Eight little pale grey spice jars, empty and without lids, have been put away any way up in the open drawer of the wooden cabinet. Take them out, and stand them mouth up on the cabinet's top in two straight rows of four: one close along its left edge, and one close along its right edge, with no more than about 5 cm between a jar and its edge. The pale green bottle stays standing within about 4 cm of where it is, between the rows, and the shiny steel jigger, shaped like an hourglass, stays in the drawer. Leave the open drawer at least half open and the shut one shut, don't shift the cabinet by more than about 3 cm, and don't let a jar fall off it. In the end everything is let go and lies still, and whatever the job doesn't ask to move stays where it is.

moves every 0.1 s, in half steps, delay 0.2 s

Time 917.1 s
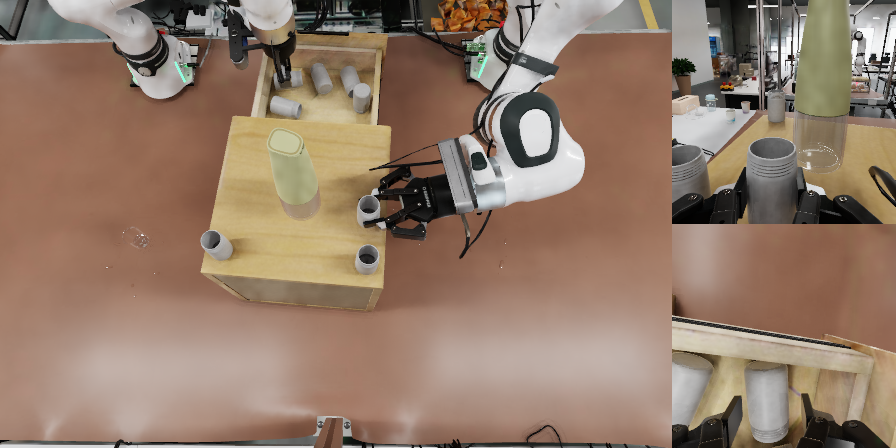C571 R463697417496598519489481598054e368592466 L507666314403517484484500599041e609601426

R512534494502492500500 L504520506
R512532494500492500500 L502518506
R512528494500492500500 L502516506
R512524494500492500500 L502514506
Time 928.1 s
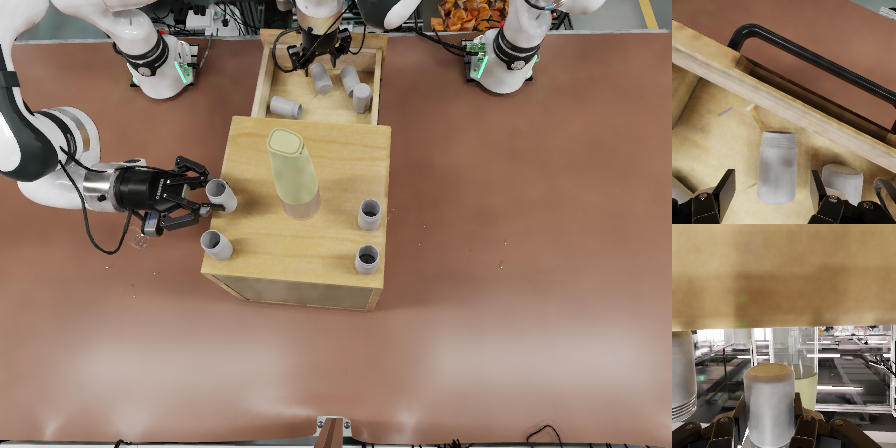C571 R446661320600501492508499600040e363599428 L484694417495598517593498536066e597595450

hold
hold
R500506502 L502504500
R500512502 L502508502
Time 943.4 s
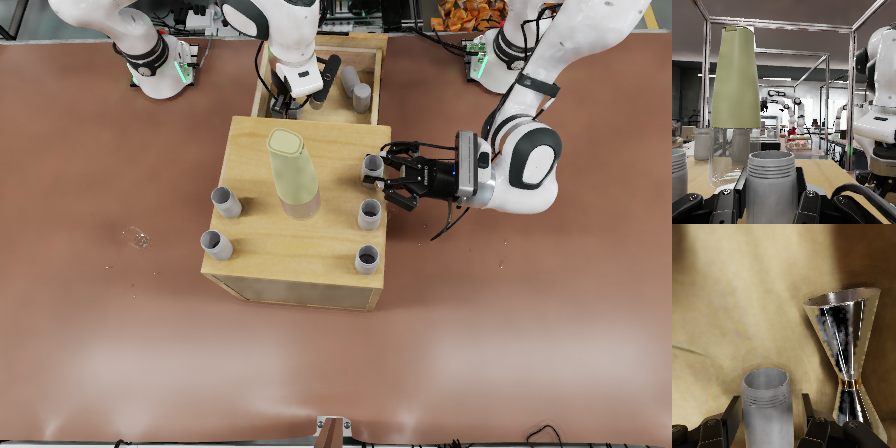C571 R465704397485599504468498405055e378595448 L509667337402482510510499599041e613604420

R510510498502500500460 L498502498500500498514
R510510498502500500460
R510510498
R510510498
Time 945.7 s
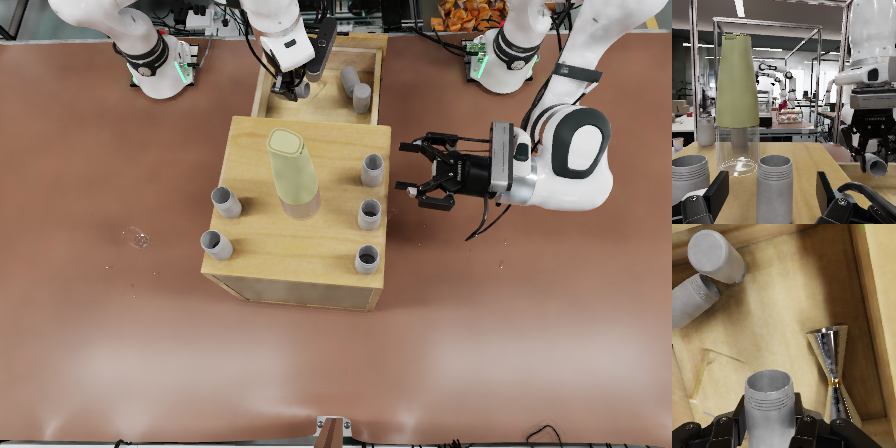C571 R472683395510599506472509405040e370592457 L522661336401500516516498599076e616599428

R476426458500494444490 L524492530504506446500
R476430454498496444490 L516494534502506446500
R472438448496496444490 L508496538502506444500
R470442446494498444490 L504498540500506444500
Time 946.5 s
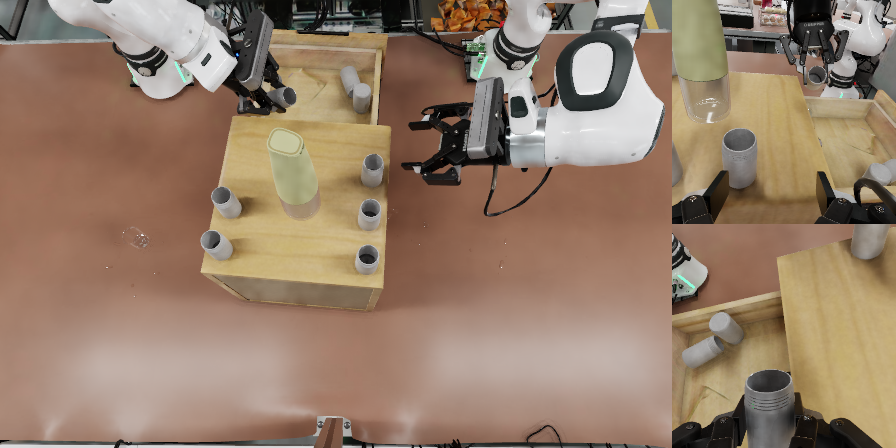C571 R468667375558581506483520404040e359591463 L526660345417550525521487597076e614594442

R462464436482500442490 L484508548492506448492
R462468436482500442490 L482510548492506448500
R464474436480500444490 L480514550492506448495
R464478434480500446490 L480516550490506448500
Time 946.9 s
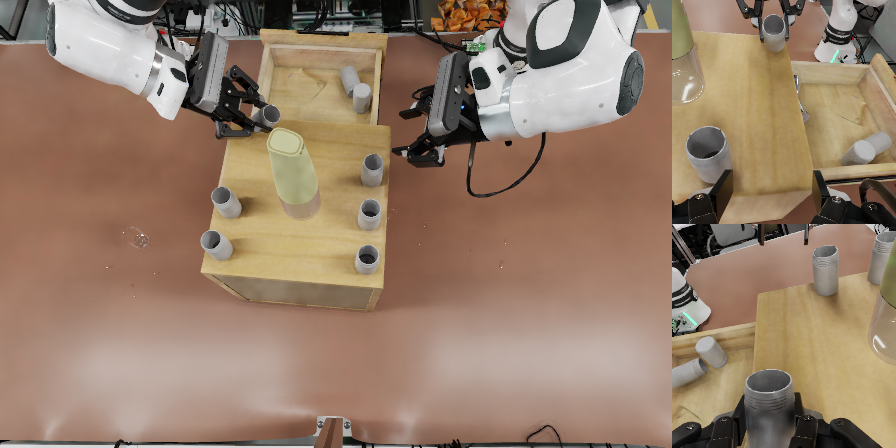C571 R463665364575566502487518402040e357591461 L524661352433569527522484596070e613593445

R466476438480500448490 L478520550488508448494
R464472438480500448490 L476522552488508448500
R466466446480500452490 L474526552488508450494
R466460452480502456490 L474532552490508450500
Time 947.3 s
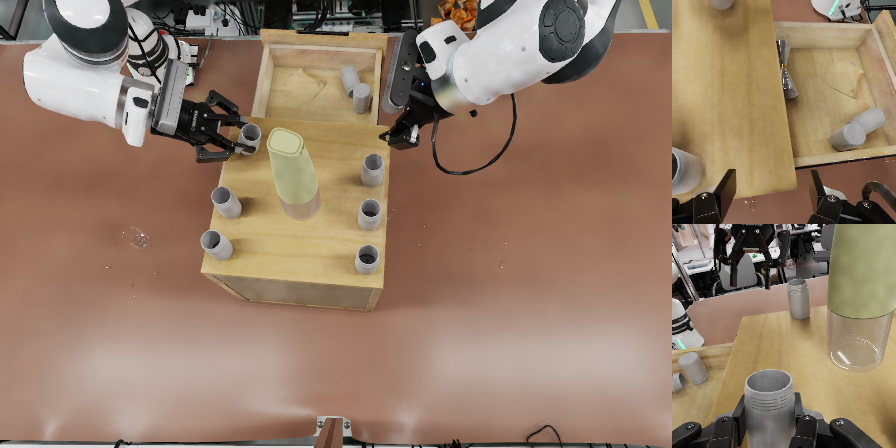C571 R456666352590544496490511401040e357591456 L519664361458587526523483596063e609593447

R468452460480502462490 L476538554490508448495
R472448468482502466490 L476542552490508448500
R480444478484502472490 L474546552488508448495
R484444482486502476490 L474548552488508448500
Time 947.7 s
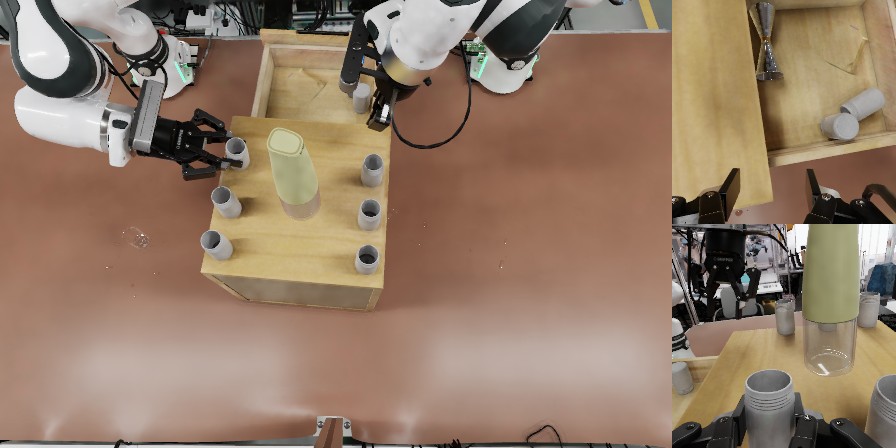C571 R450666345596529494492506401040e358592451 L514668370482596520525485596058e606594447

R492448488488504480490 L478550554486508450500
R496452490490504482490 L478550556484506450500
R496454492492502484490 L482548558482506450500
R496456494492502484490 L484546560478506452500
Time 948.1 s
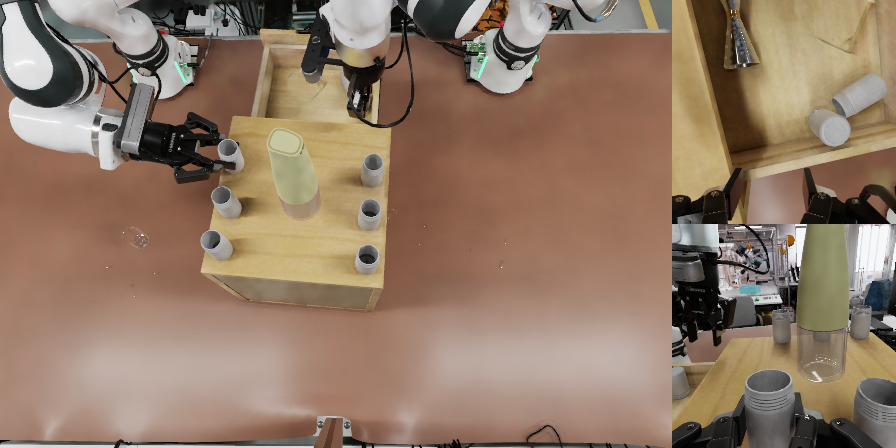C571 R448664344597524493492503400040e358592450 L510676380508599512527486595054e600596444

R496458492492502486490 L486540558478506456500
R496458492492502486490 L488532554478506462500
R496458492492502486490 L494520538482504470500
R496458492492502486490 L498510528484502476500
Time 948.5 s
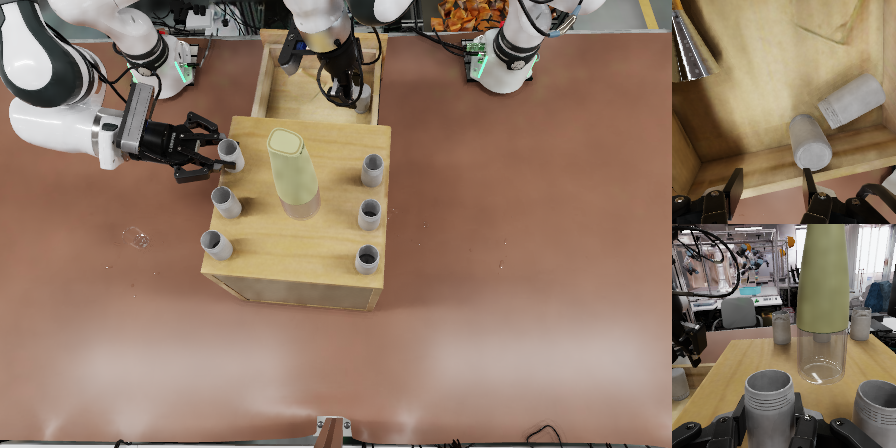C571 R448664344597523493492503400040e358592450 L506683390528596502529489595054e592599441

R496458492492502486490 L502504520486502480500
R496458492492502486490 L504500518486500482500
R494462492494504488490 L506498512488500484500
R496472496496502492490 L504496512488500486500
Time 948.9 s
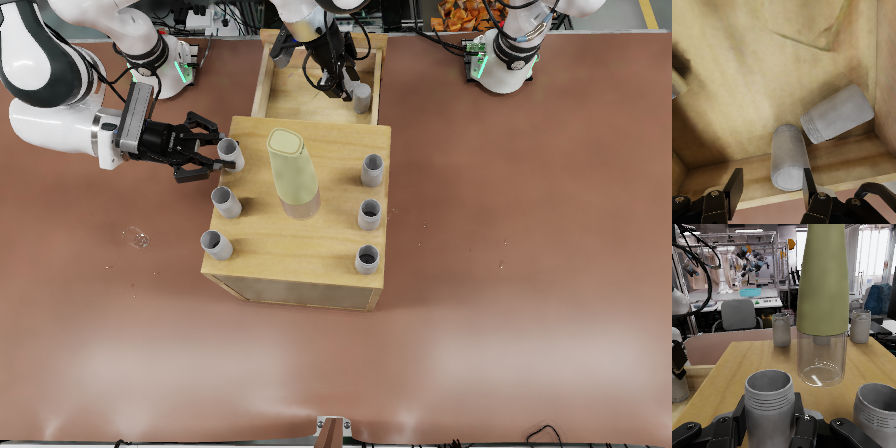C571 R448663344597521493492502400040e358592450 L504687397541591493532493595054e587601441

R498482502 L504496510490500488500
R502488504 L504496510490498490500
R502490504 L504494508490498490500
R502490504 L504492508490498490500
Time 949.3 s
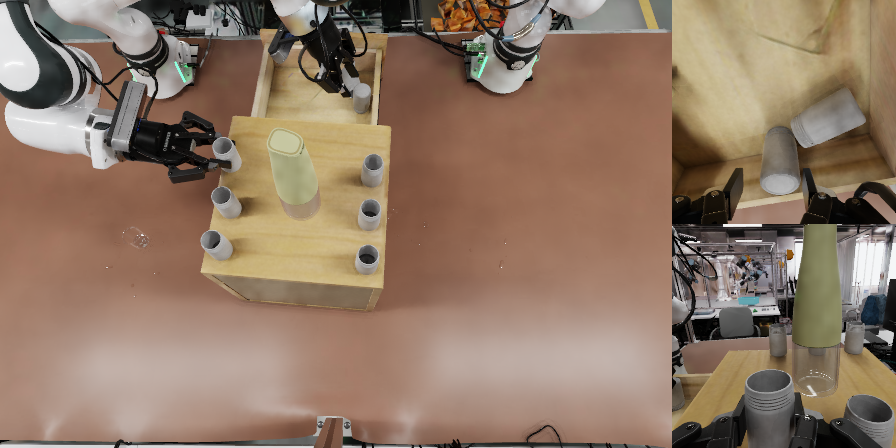C571 R448660342598518492491501400040e358592450 L504688400545589488533496594054e584602442

R502490504 L504490508490500492500
R502490504 L504492504492498492500
R500492504 L506492498494498494500
R500492504 L508492494496498494500
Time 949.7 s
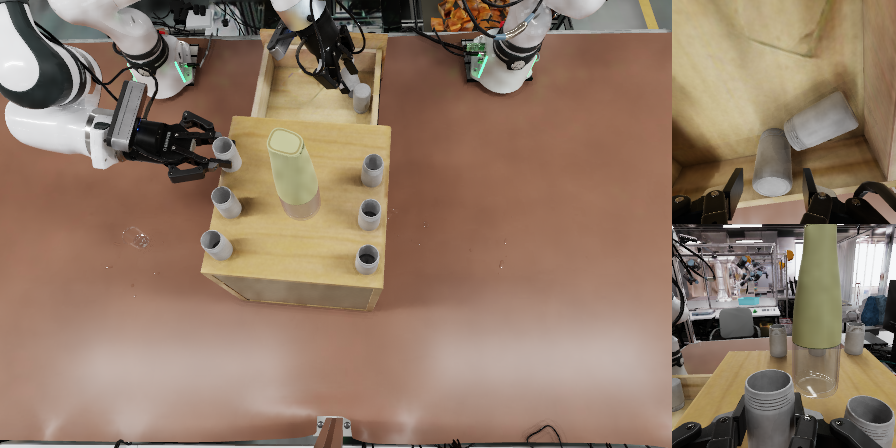C571 R448660342598517492491501400040e358592450 L503688403546587486534497594054e583603442

R500494506 L508492492496498494500
R500494506 L508492492496498494500
R500494506 L508492492496498494500
R500494506 L506492492496498496500
R500494506 L506492492496498496500
R500496504 L504494494
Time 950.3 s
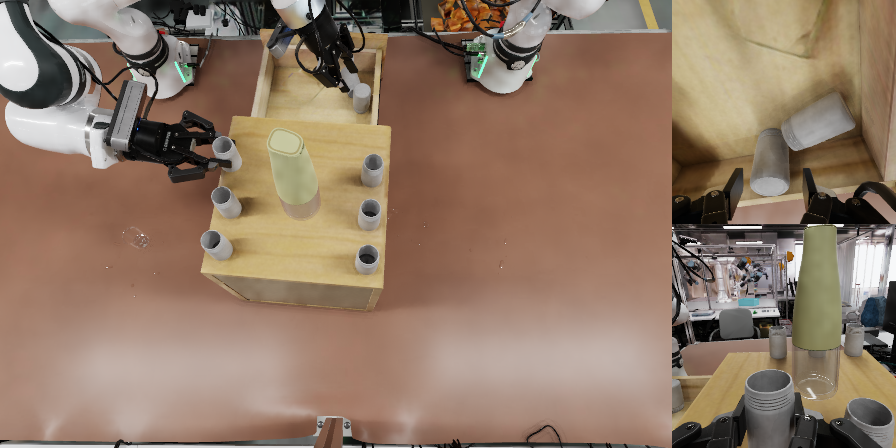C571 R448660342598517492491501400040e358592450 L504688403547587485534498594054e583603443

R498498504 L504496496
R498502502 L504496496
R498504502 L504498498
R498504502 L502498498
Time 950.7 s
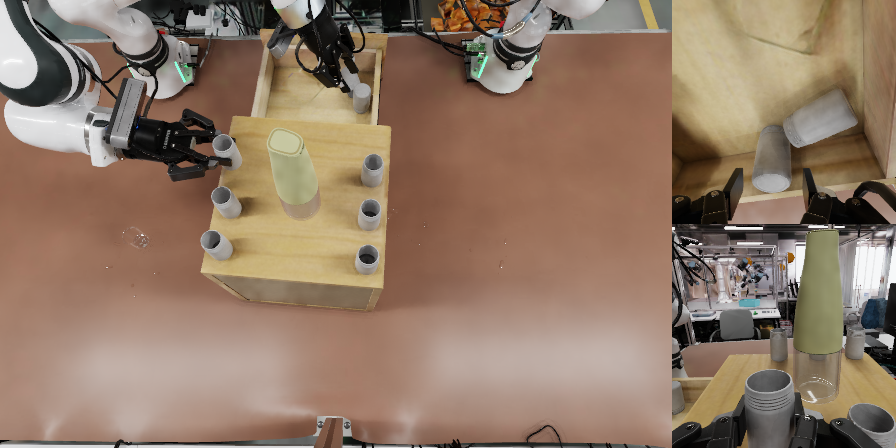C571 R448658343598517492492500400040e358592451 L504687403548586484534498594054e583603443

R498504502 L502498496
R498504502 L502498496
R498504502 L502498496
R498504502 L502498496
R498504502 L502498498
L502500498
hold
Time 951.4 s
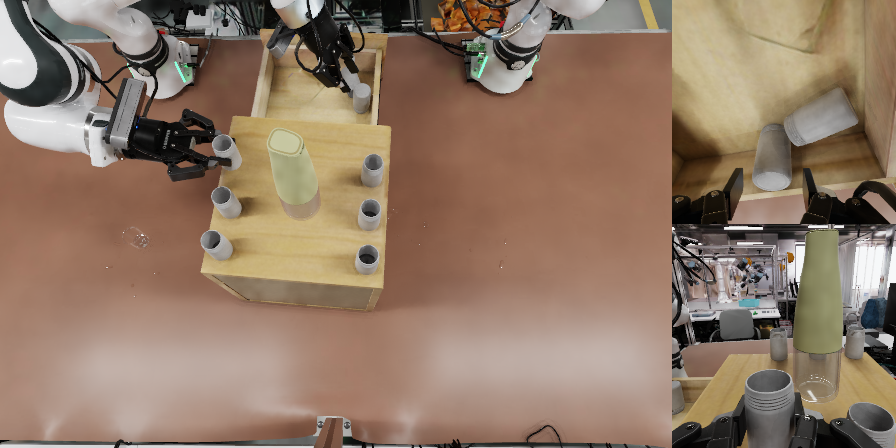C571 R448659343598517492492500400040e357592451 L504687403548586484534499594054e583603442

hold
hold
hold
R500506502 L500496496500496500509
R500512502 L496492496500494500509
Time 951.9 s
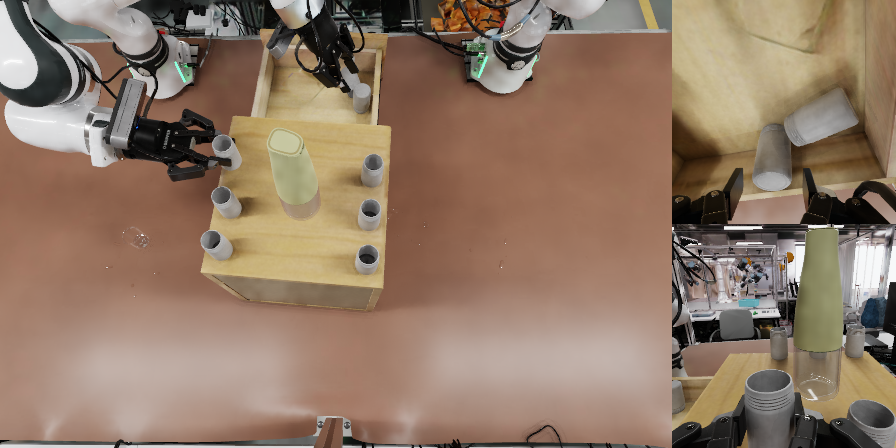C571 R448659343598517492491501400040e357592451 L504687402548586484534499594054e583603442

R502520500 L494486494502490502509
R502526500502502500490 L492484494504484504500
R502532498 L494486492504476504500
R504536496 L496492492506470504500
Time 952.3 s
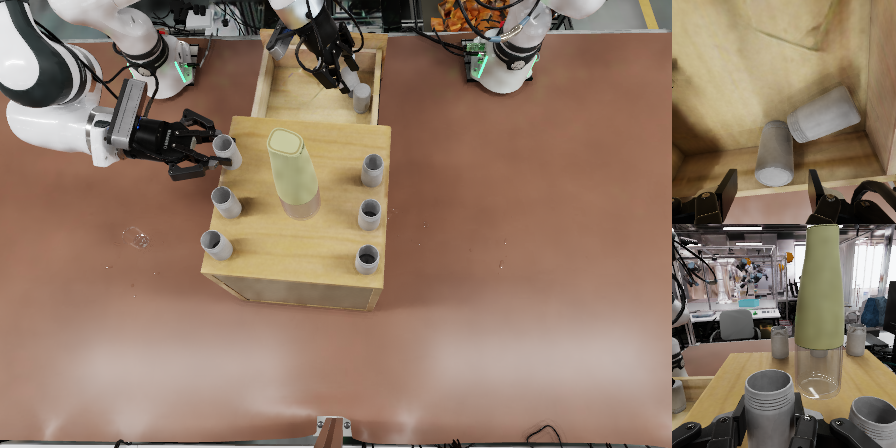C571 R448660343598517492491501400040e357592451 L504686401549586485531499595063e582604441

R504536494 L502500500508466500500
R506536492 L508508504510466498500
R506534490 L518522514508472496500
R508534488 L528534522506480494500
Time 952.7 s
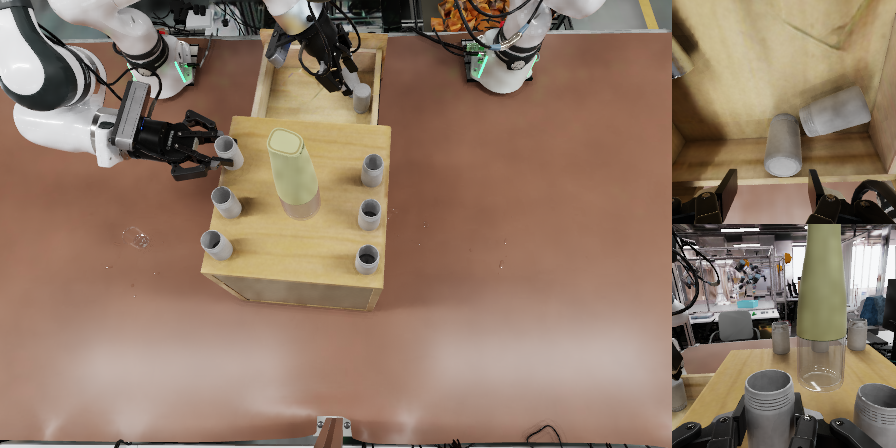C571 R448663345598516491490502401040e357592451 L505684399550586491518500598063e581605439

R508532486 L528538522504486498500
R508530484496498502490 L528540518504492500500
R508528484 L524538512504494504500
R508524486 L520536506504496508500
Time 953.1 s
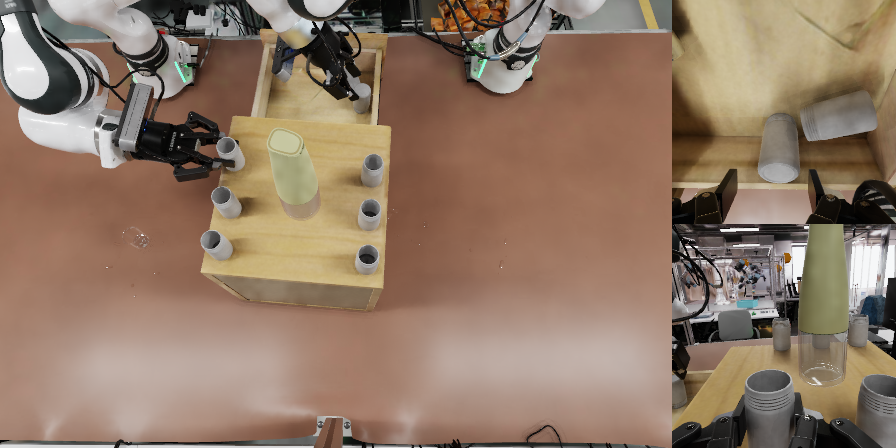C571 R448665345598516491490502401040e358592450 L508688399554584496508499600063e580607437

R508520486 L520532506502496508500
R506518486 L520526506502496510500
R506518486 L520520508502496508500
R506518486 L518514508502496508500
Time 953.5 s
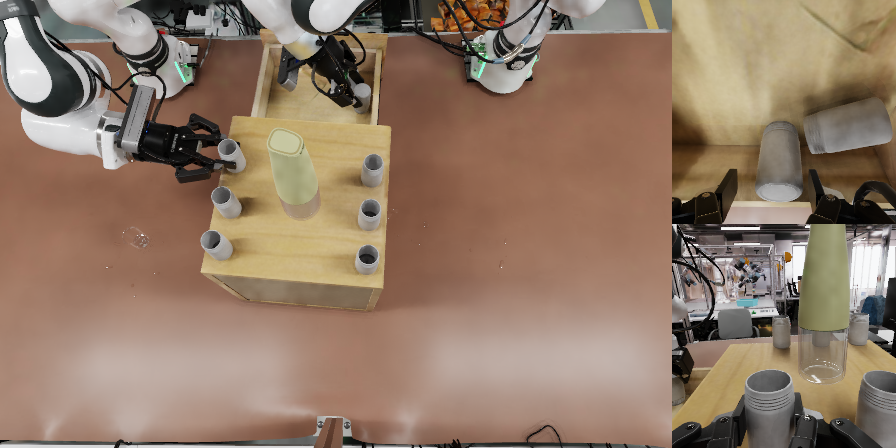C571 R448666345598516491490501400040e358592450 L510693398554584498507498600063e580607436

R506518486 L516508508500496508500
R506518486 L514506508500496510500
R506518486 L512502510500496508500
R506516486 L512500510502496508500
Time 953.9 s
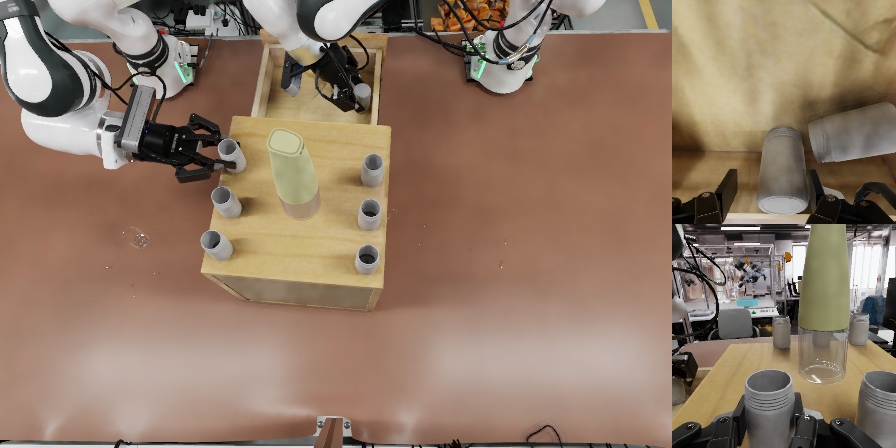C571 R448666345598516491490501400040e358592449 L511696397553585498506498600063e581606436

R506508488 L510500510502498508500
R504504490 L510500510502498508500
R502504492500498500536 L510500512502498508460
R502504496500498500536 L510498512502498506460
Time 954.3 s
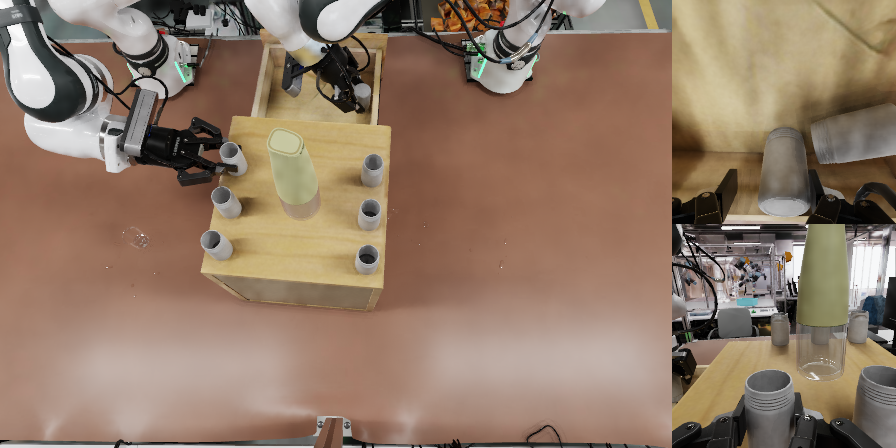C571 R448668344598516491490501400040e359592448 L511696397553585498506499600063e582606436

R500504498500500502536 L510498512502498506460
R500502498500500502530 L510498512502498506460
R500498498500500500518 L510498512502498506460
R500496498500500500505 L510498512502498506460
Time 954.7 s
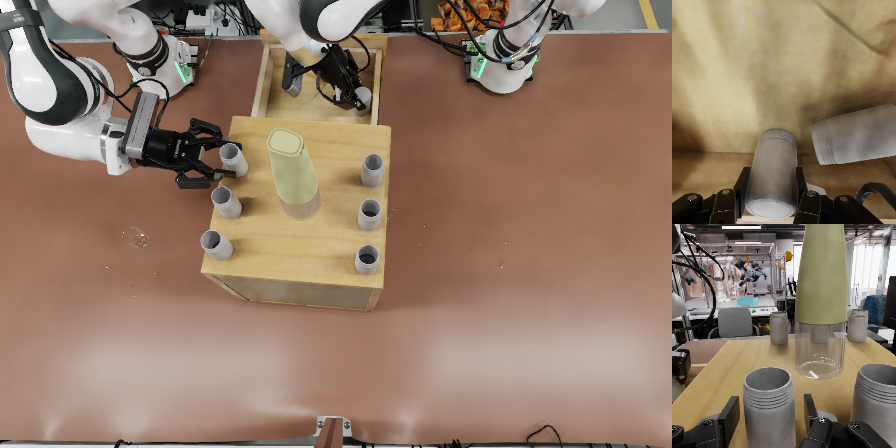C571 R449669344598516491491501400058e360592447 L511696397552585498506499600041e582606436

R500496498 L510498512502498506460
R500496498 L510498510
R500494498 L510498508
R500494498 L506500504
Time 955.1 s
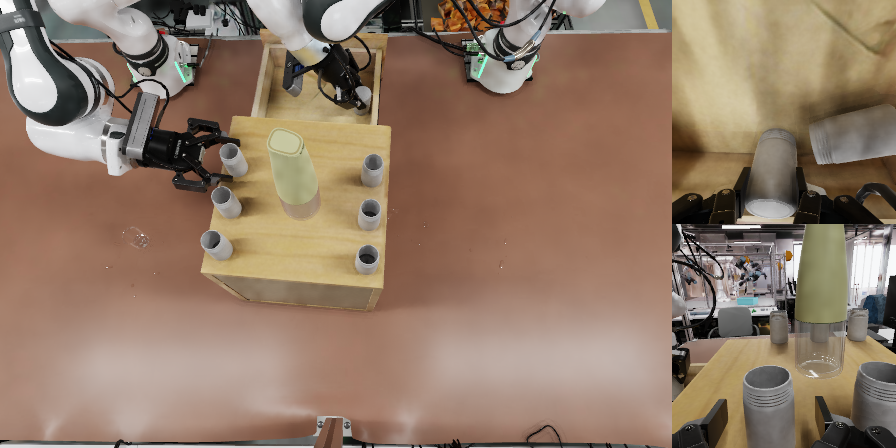C571 R449669344598517491491501400076e360592447 L511696398551586499505498600041e583605437

R500494498
R500496500
hold
R500492502 L496496500
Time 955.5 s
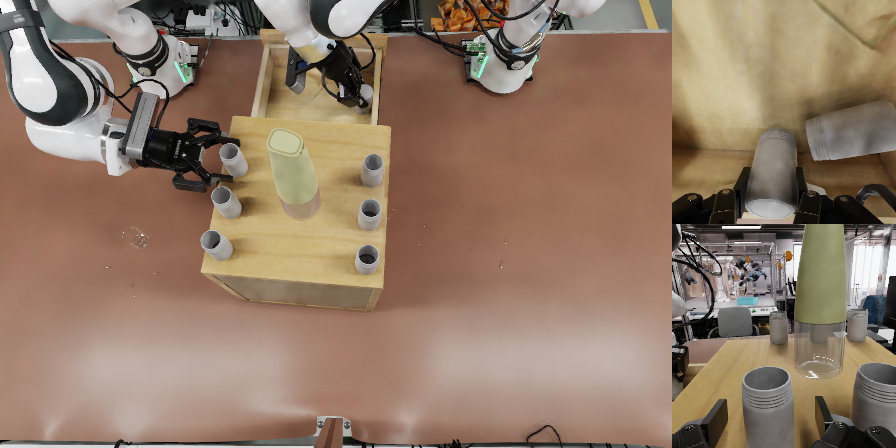C571 R449669343598517491491501400076e360592447 L512696398549587498504499600041e585603438

R498488502 L494492498
R496476504498498500500 L486480494500502500490
R492466506 L478468490
R484450510 L474454488500504502490
R476436516498498500500 L474446488
R466424522 L486450500504508498490
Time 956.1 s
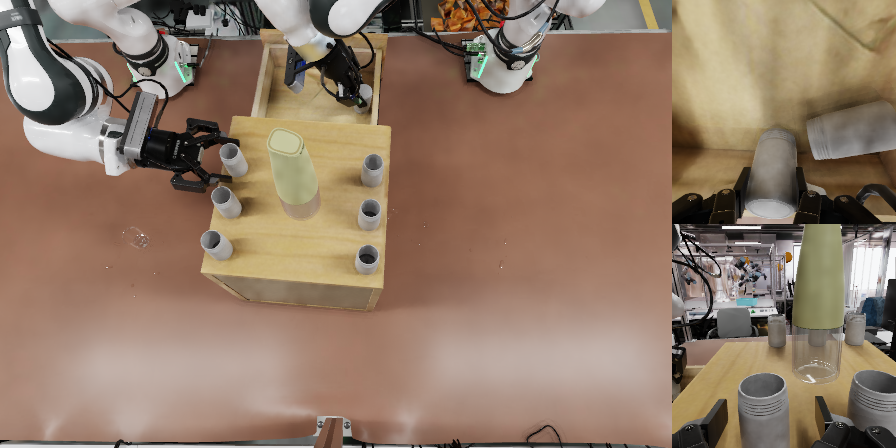C571 R449667342598516490490499400076e360592447 L511695398548587498505500600041e585603438

R458416530 L498458512506512496490
R452422532502496502500 L498470514510516504490
R450432530504496504500 L494478514514518510490
R456452530506496504500 L488486508518520520490
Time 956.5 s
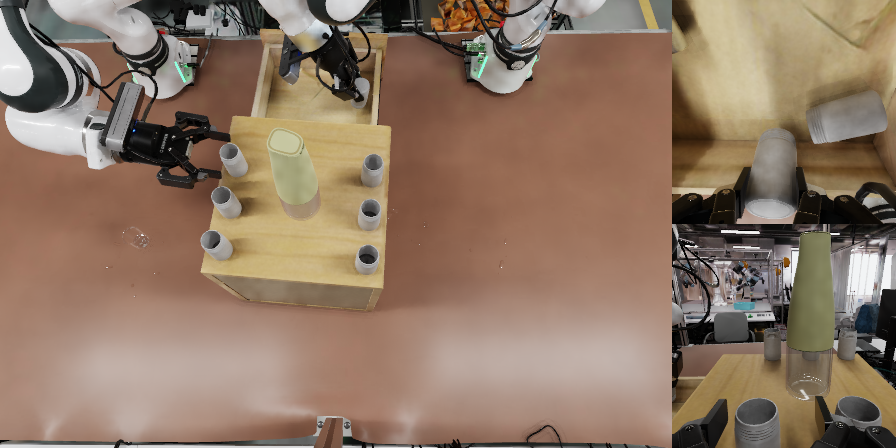C571 R446658341598514489489498401076e357592451 L509689398547588498508498600041e585603439

R460468528506496506500 L482496502520522528490
R470484526506496506500 L478504496524524534490
R476492526506494506500 L476508496524524536490
R482496526506494504500 L472512500524524538490
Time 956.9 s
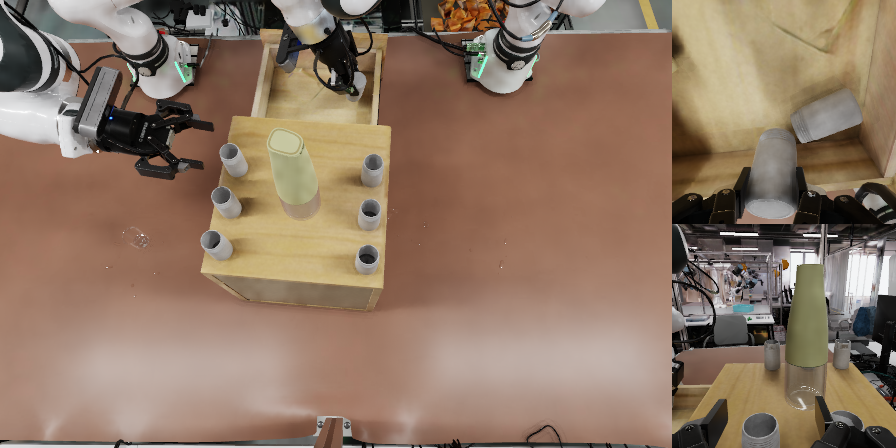C571 R441651341598514488489498401076e354591455 L506687400538593502519490598041e589600442

R484496526506494504500 L470514504524524538490
R486496524506496504500 L466516508524524540490
R486496524506496504500 L464516510522524540490
R486496524504496504500 L462514512522524542490
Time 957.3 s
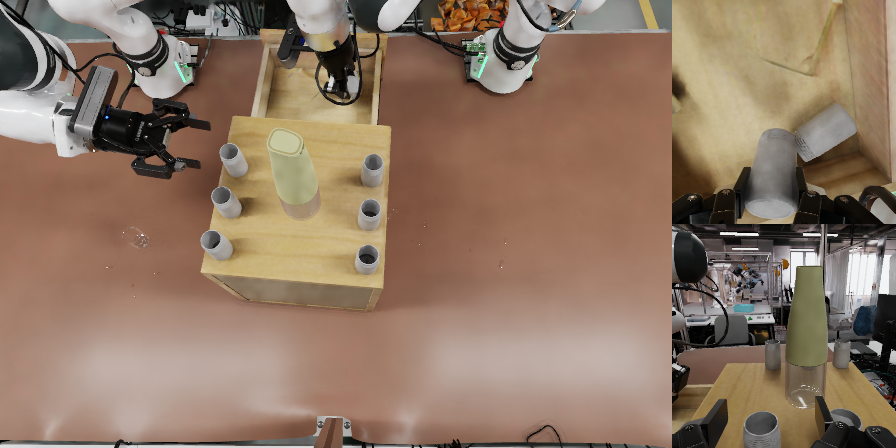C571 R440651341598514489489499401076e354591455 L502689399519597512533482593041e594598444

R486496524504496504500 L460514514522524542490
R486496524504496504500 L458512516522524542490
R486496524504496504500 L456512518520522542490
R486496524504496504500 L454512518520522542490
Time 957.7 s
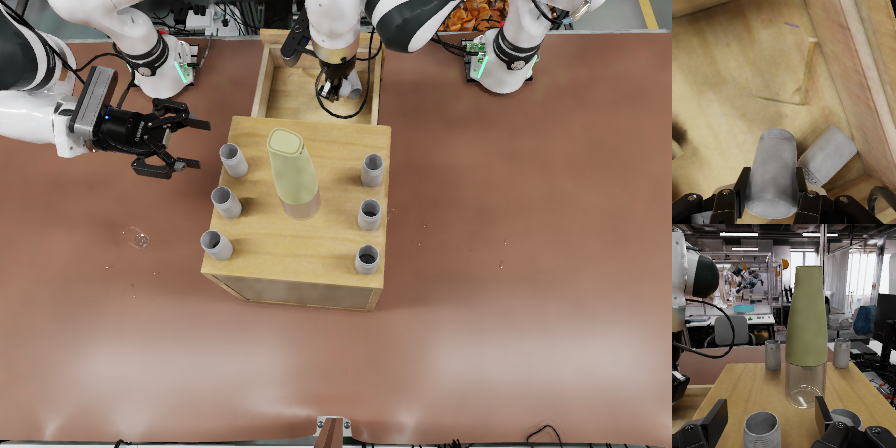C571 R440651341598514489489499401076e354591455 L496692401499597523547480586041e598596445

R486496524504496504500 L454512520520524542490
R488494522504496504500 L454512520520524542490
R492494520 L450510518520524544490
R496496516 L448508516518522542490
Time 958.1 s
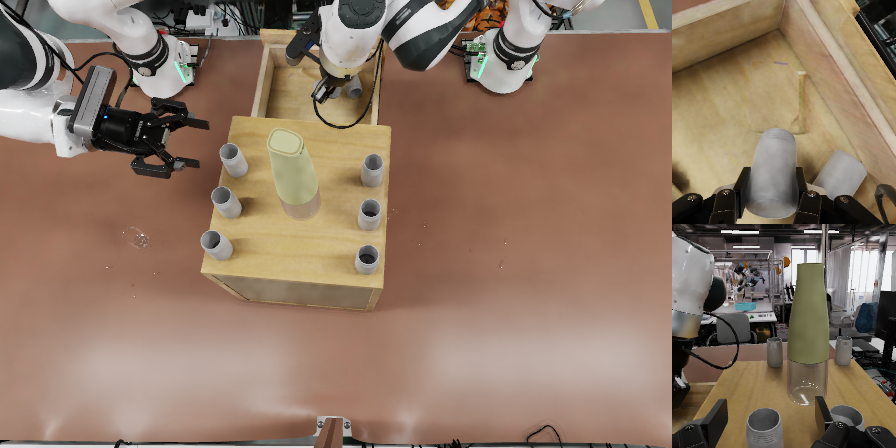C571 R439651342598516490490500401076e354591456 L490694403480592535560483578041e599596444

R498500512 L446508514516522540490
R500504510 L450506514514520536490
R500504510 L452506512514518532490
R500504508 L460506510512516524490
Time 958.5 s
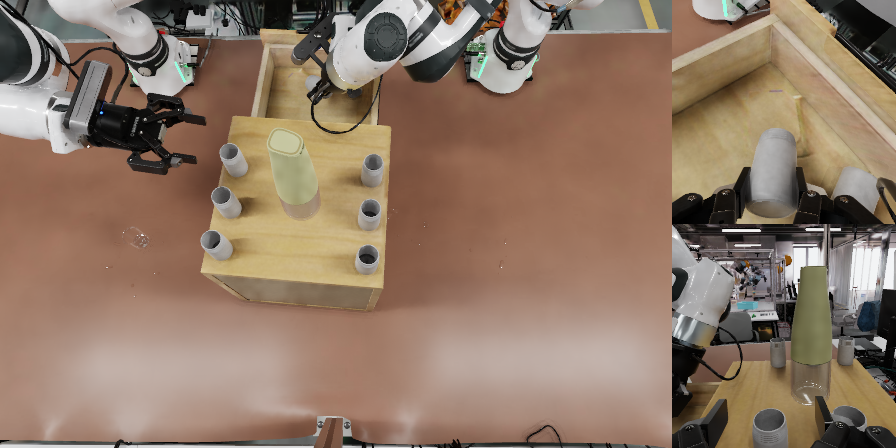C571 R438650343598516491490500400076e353591457 L485695405466583544570491571041e600596443

R500504508 L464506508510512520490
R500504508 L470508508508510514490
R500502508 L472510506506508510490
R500502508 L474512506504506508490
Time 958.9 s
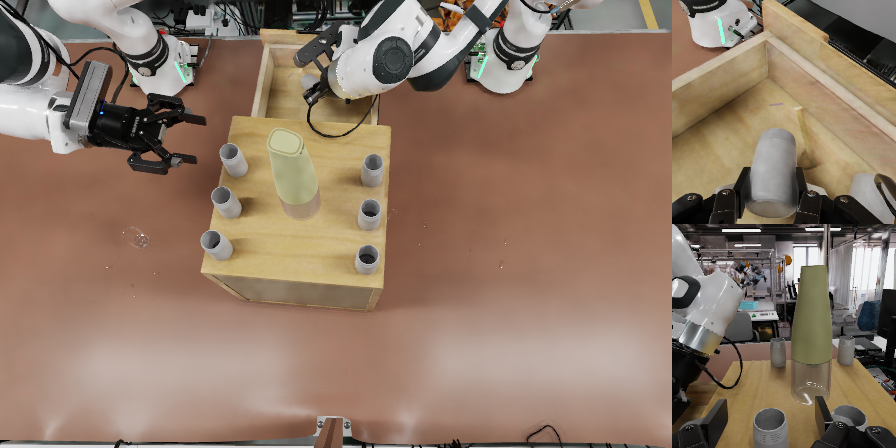C571 R438650343598516491490500400076e353591457 L482696406461577549575496566041e599597440

R500502508 L476514504504504506490
R500500508 L476512504504504506490
R500500508 L476512506504504506490
R500500506 L476508506504504506490
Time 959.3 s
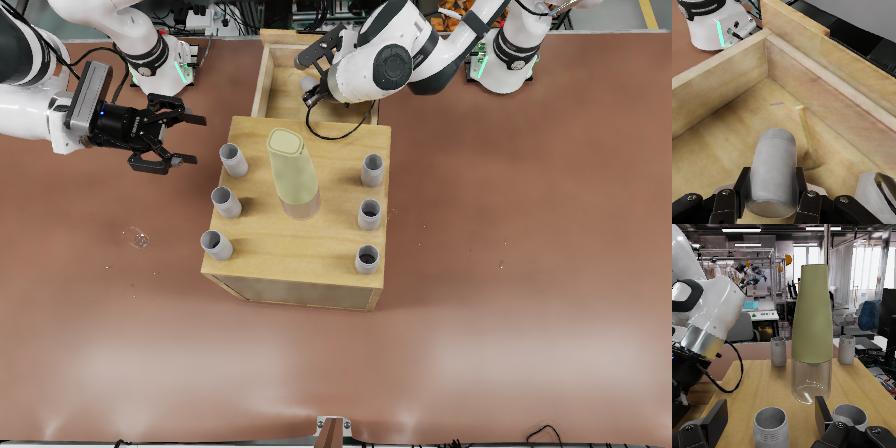C571 R438650343598516491491501400076e353591457 L482698406460576550576497565041e599598438

R500500506 L476508506504504506490
R500500506 L476504506504502506490
R500500506 L476502506504502506490
R500500506 L478500506504504506519
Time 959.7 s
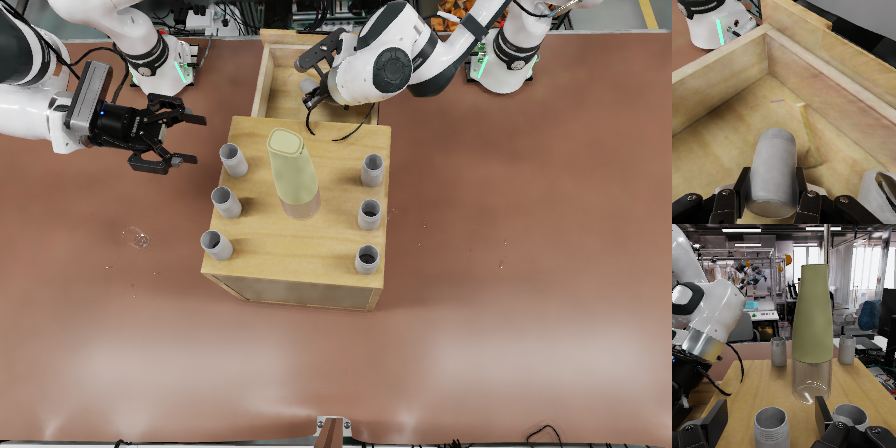C571 R438650343598516491491501400076e353591457 L481700405459576550576498565041e598598438

R500500506 L478500506504504504519
R500500504 L478500506504504504519
L478500506504504504514
L478500506504504504500
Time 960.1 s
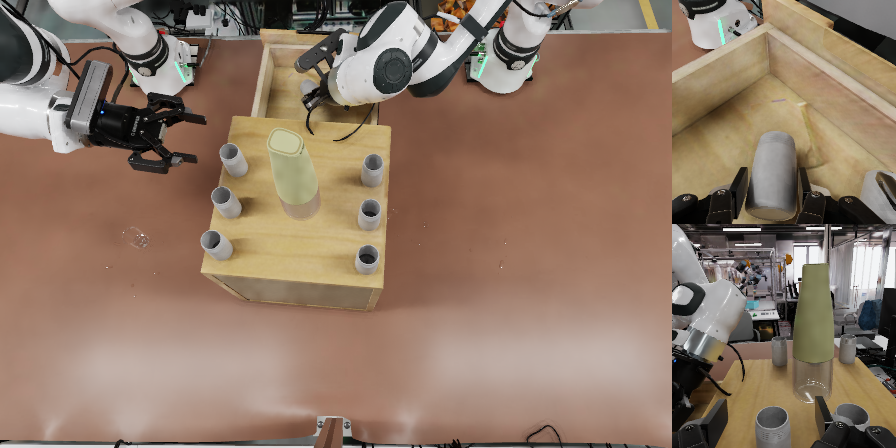C571 R438650344598517491491501400076e353591458 L481700405459576550576498565053e598598437

L478500506504504504500
L478500506504504504500
L480498504504504504500
L484498498
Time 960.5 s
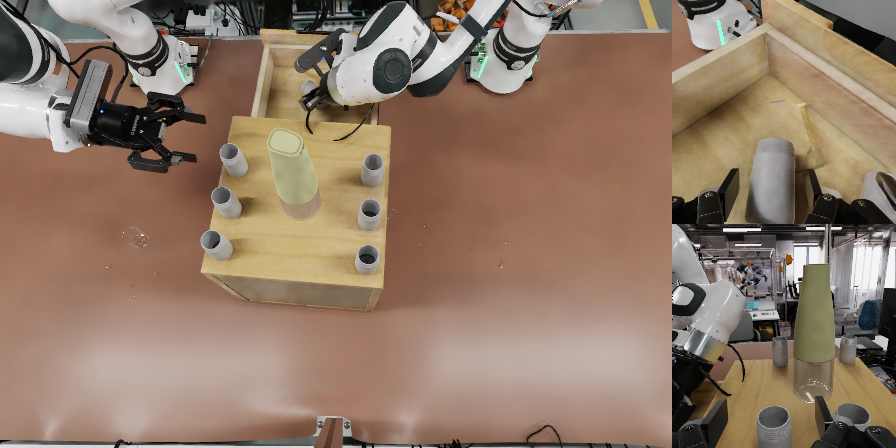C571 R438650344598517491491501400076e352591458 L481700406459576550576498565060e598598437

L490496496
L494496496
L494488494
L494478494498500502500
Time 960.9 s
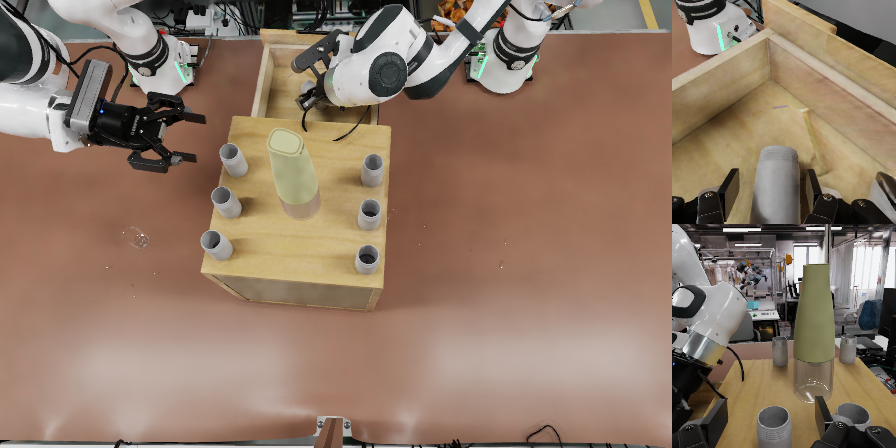C571 R438650344598517491491501400076e352591458 L479701406458575552577498564060e598599435

L496474492
L500472492
L504472494498500500500
L506472496
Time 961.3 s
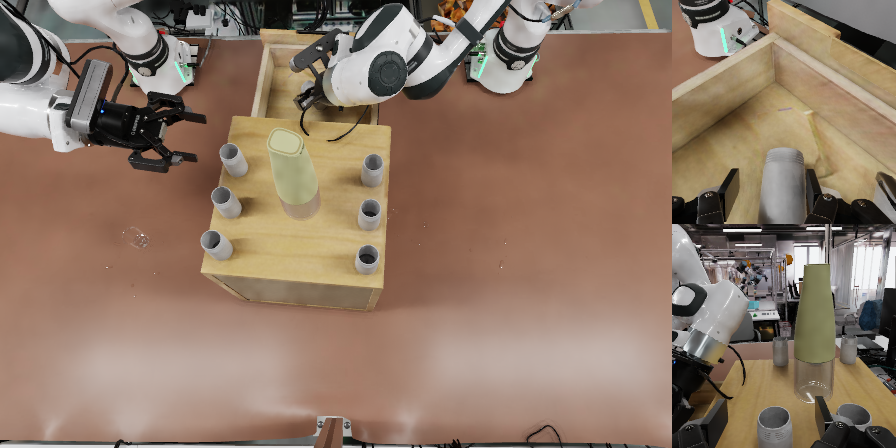C571 R438650344598517491491501400076e352591458 L478699405457575551577500564060e598599435

L508470498498502498500
L512470498
L514474502
L516478504
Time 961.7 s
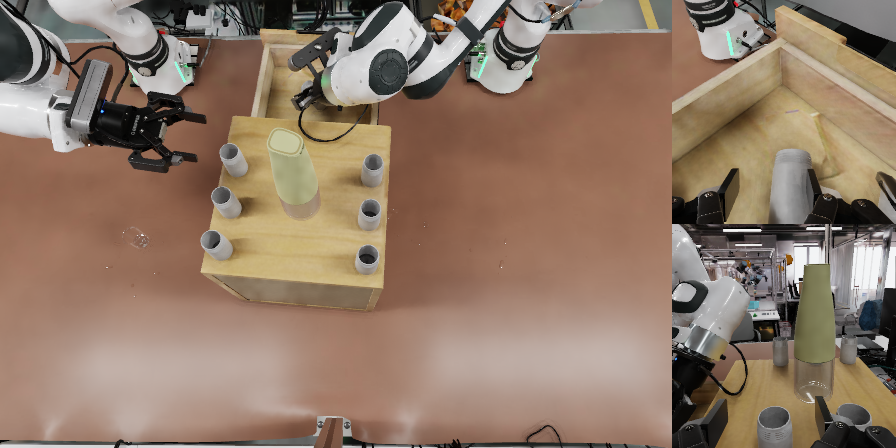C571 R438650344598517491491501400076e352591458 L477697404456574550576502565060e598599435

L518482506498502494500
L518486506498502494500
L518486506498502494500
L518486506498502494500
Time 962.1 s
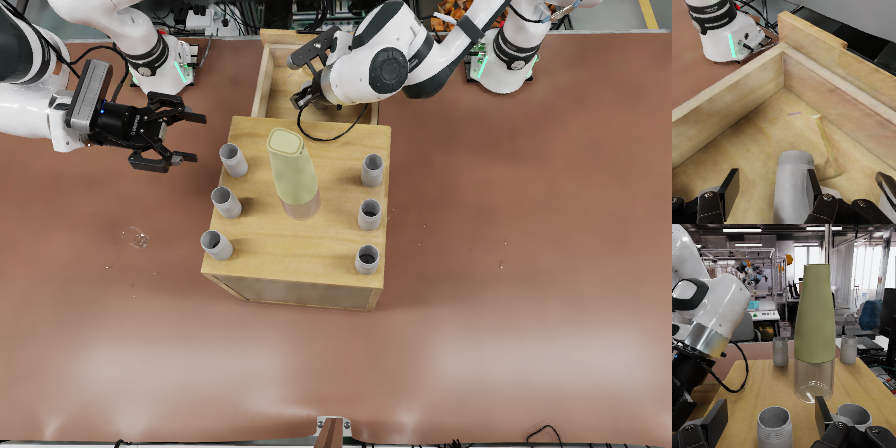C571 R438650344598517491491501400076e352591458 L476696403456574550576502564060e598599435

L518488506498502494500
L518488506498502494500
L518490504498500494500
L516492504498500494500
L516496504500500494500
L516496504500500494500
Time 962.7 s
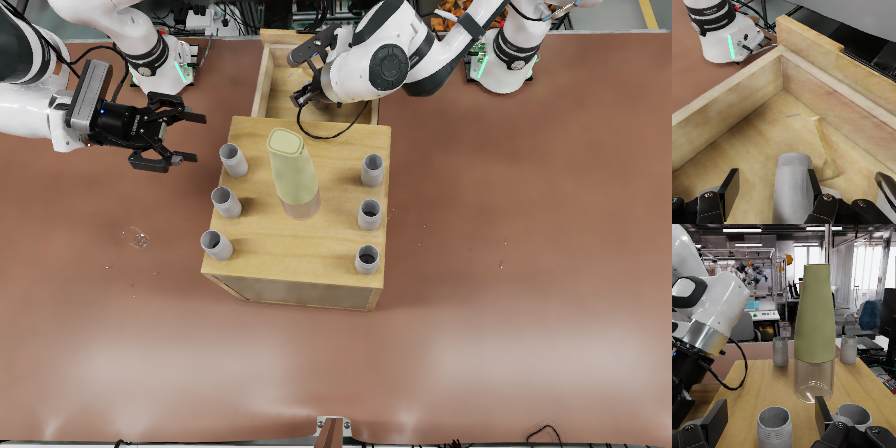C571 R438650344598517491491501400076e352591458 L476694404456575550577503564060e598599436

L516496504500500494500
L516496504500500494500
L516496504500500494500
L516496504500500494500
L514498502
L512498500
L508500500
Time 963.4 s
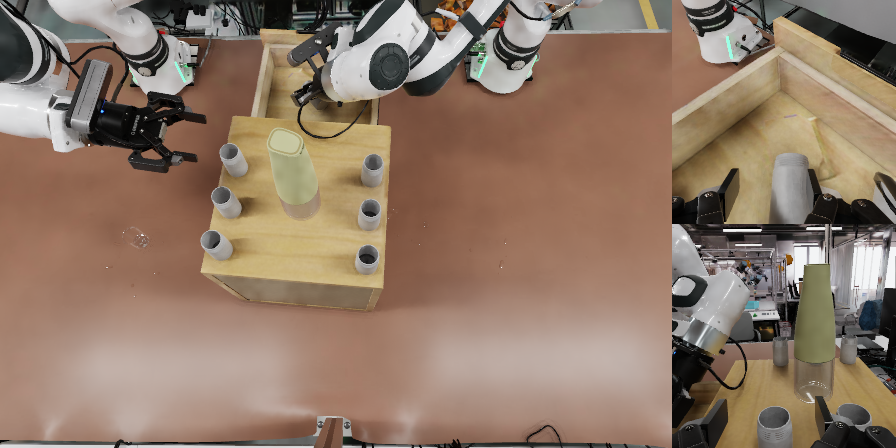C571 R438650344598517491491501400076e352591458 L477694404456574551577502564060e598599436

L506504500
L506504500
L506506500
L506506500
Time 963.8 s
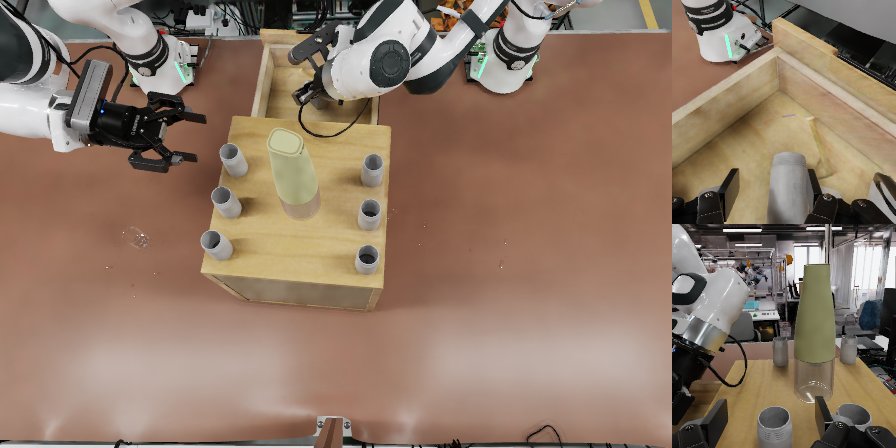C571 R438650344598517491491501400076e352591458 L478693404457575550577501564060e599598437

L506506500
L506506500
L506506500
L504504500
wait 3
L506492492494498494500
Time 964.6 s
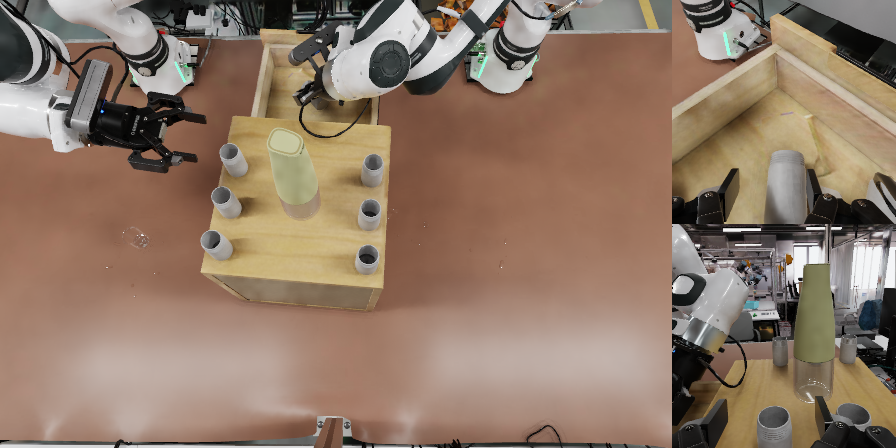C571 R438650344598517491491501400076e352591458 L478694404458575550577500564060e599598437

L512482484488498488500
L508478486478498480500
L500476490472498476500
L486480502470500474500
L476486512468500474500
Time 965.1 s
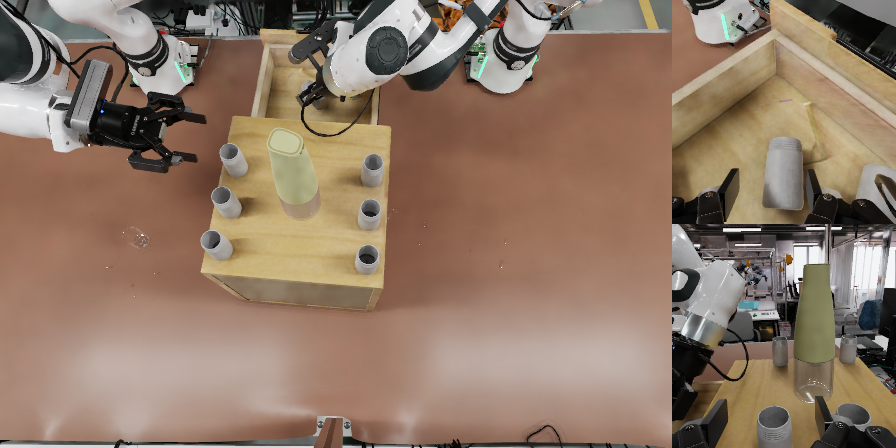C571 R438650344598517491491501400076e352591458 L481693402464582544576499565060e599597439

L470494518470500474500
L470500520474500478500
L472502514482500486500
L476506512488502490500
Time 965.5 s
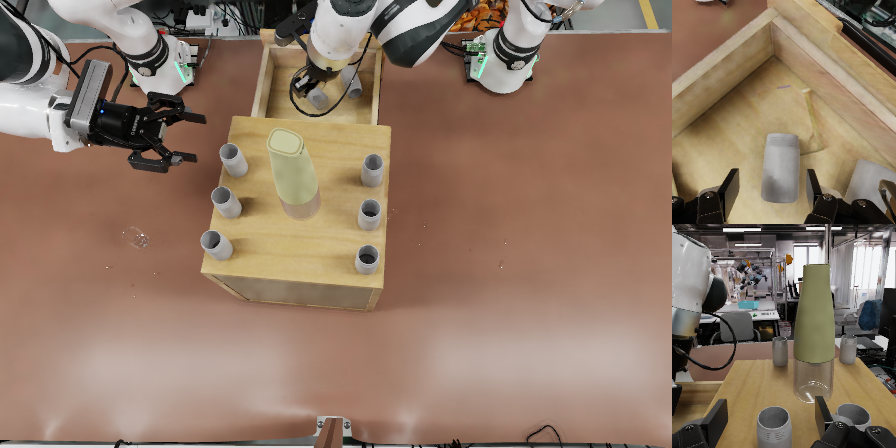C571 R438650344598517491491501400076e352591458 L481691403478593528576498565060e598596443

L480508508488502490500
L480510506490502490500
L478510512492502492500
L476510516494504492500
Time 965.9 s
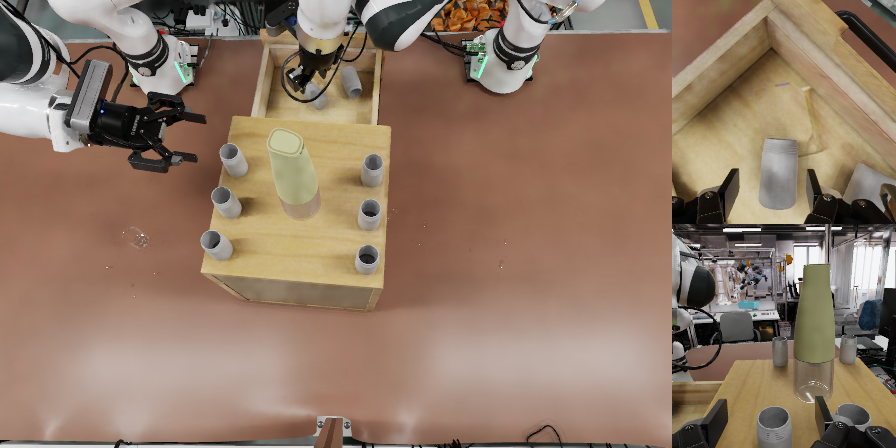C571 R438650344598517491491501400076e352591458 L480692405485597519575499566060e596596445

L476510514496504494500
L476510512
L474508508
L476508504
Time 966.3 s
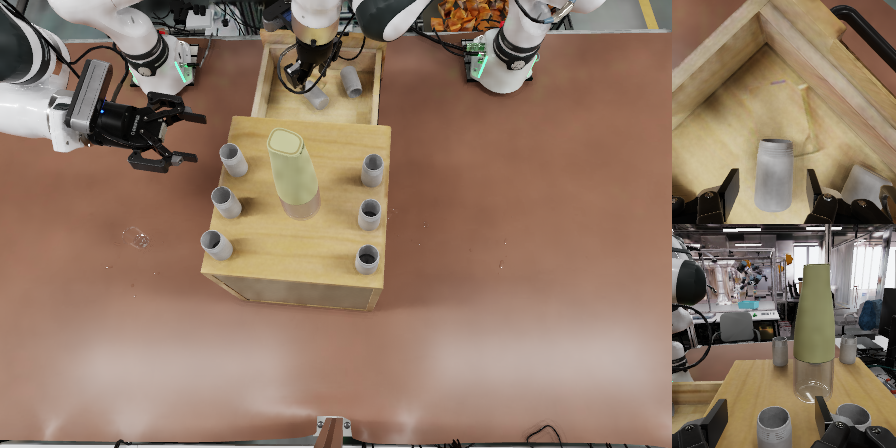C571 R438650344598517491491501400076e352591458 L480692407489598514576499565060e595596446

L476508504
L476508504
L476508504
L476508504
L476508504
L478508504
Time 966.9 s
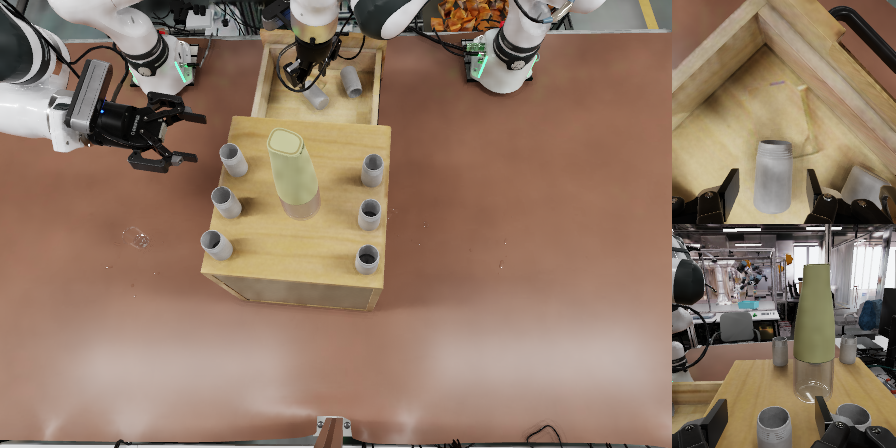C571 R438650344598517491491501400076e352591458 L480692407490599513576499565060e595597446

L482506502
L490504500
L494500500
hold
